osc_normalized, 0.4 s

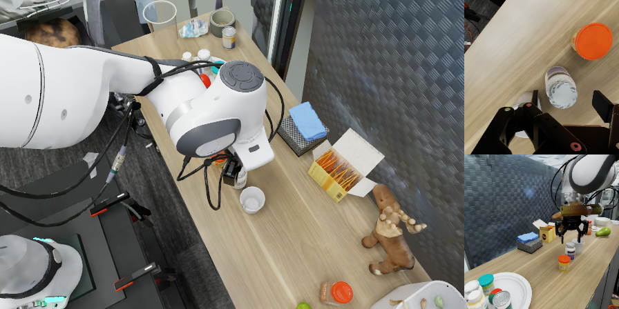R 529 6 94, -1 0 -100, 71 70 -1, 73. Camera 376 -274 813, 19 40 -90, 90 -44 0

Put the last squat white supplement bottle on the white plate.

[-0.002, 0.002, -0.034, 0.000, 0.000, 0.000, -0.67]
